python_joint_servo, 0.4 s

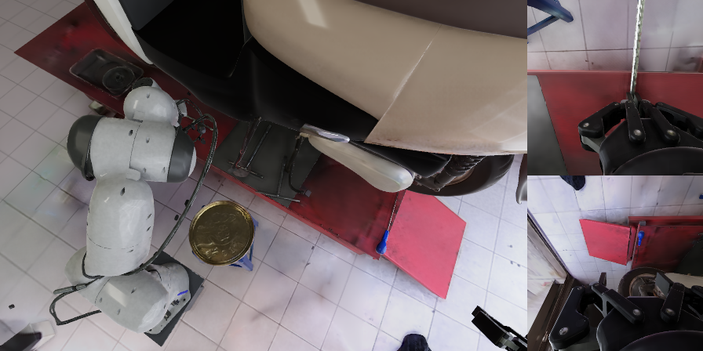R joints -4 -62 -7 -159 -3 126 -8, 352 -394 729, 48 0 -88, 2 100 1, 89. L joints 0 39 35 -115 -44 145 63, 502 677 346, 8 1 -100, 0 100 1, 9. Camera 179 47 1296, 34 20 -92, 52 -86 0
right.servo_j([-0.077, -1.077, -0.126, -2.783, -0.047, 2.207, -0.147])
right.gripper.move(0.089)
left.servo_j([-0.002, 0.684, 0.606, -2.001, -0.761, 2.535, 1.101])
left.gripper.move(0.009)

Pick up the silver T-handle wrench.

left.servo_j([0.003, 0.689, 0.601, -1.999, -0.767, 2.533, 1.108])
left.gripper.move(0.003)
